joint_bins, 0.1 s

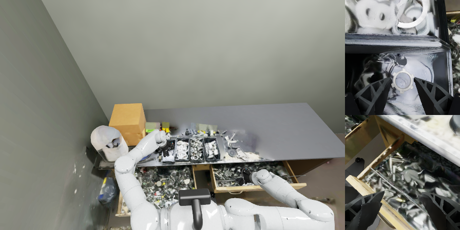R joints -57 14 12 -108 61 8 23, 290 -412 158, 39 31 -87, 62 -78 0, 63. L joints 2 -56 15 -71 -29 25 -63, 493 110 198, -2 -26 -96, -100 8 0, 36. Camera -76 76 1334, 65 -1 -76, -4 -100 -2

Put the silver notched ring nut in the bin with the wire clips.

128 128 128 128 128 128 128 203 130 127 128 129 128 128 129 0
